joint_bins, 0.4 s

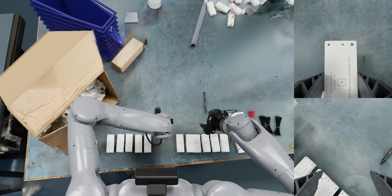R joints 2 7 -26 -125 65 40 13, 335 -266 170, 38 32 -87, 64 -76 0, 61. L joints 6 -77 24 -105 -155 -17 71, 342 -34 97, 30 4 -95, 12 -99 0, 37. Camera 50 34 1220, 36 -1 -93, 0 -100 1

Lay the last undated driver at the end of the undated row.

128 128 128 128 128 128 128 201 125 128 127 122 125 124 131 72
